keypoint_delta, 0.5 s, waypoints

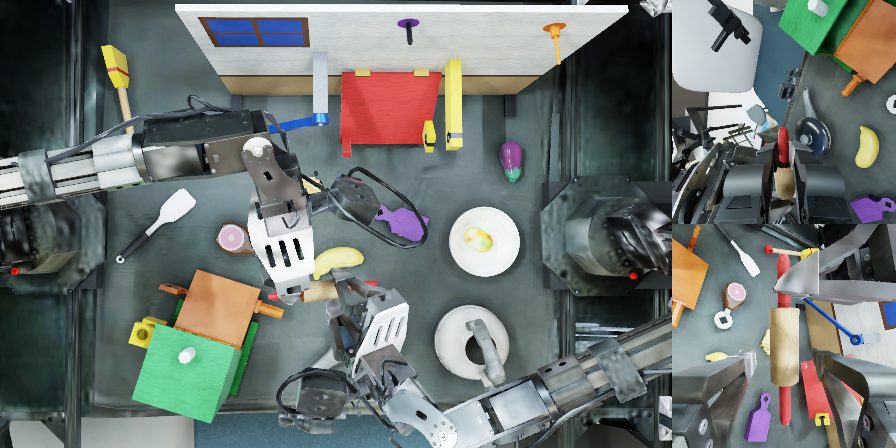R 13 623 -72, -53 61 59, 14 -62 77, 47. L -45 605 -72, 12 67 -73, -25 73 63, 9. Camera 868, 2 100 2, 100 -2 0

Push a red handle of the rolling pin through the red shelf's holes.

R499503499505498506502504497 L500500500502494494497508505
